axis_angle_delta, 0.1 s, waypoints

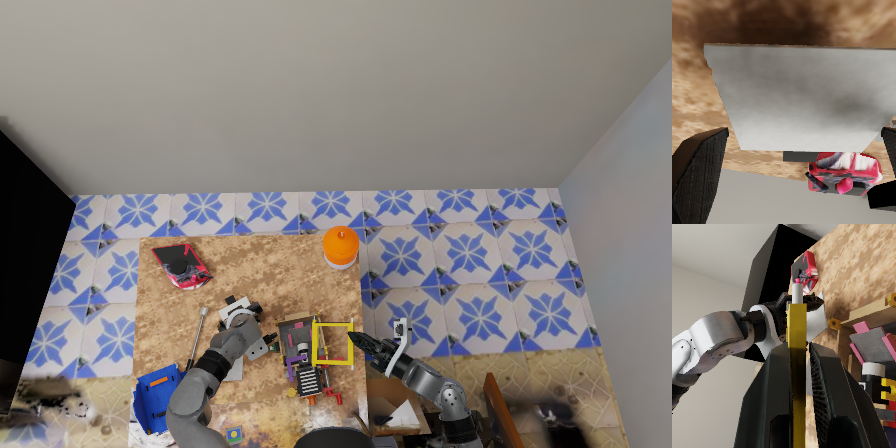R 288 -45 182, 59 79 -19, 22 -38 -90, 8. L 370 221 49, 44 26 -86, -51 86 0, 74. Camera 73 13 1146, 44 -3 -90, -3 -100 2

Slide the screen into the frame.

right position: -0.5 0.9 -0.5; rotation: -0.15 -0.47 0.87 2.0; gripper: 0.0
left position: 1.4 -6.3 6.7; rotation: -0.45 -0.59 -0.67 12.5; gripper: 3.4
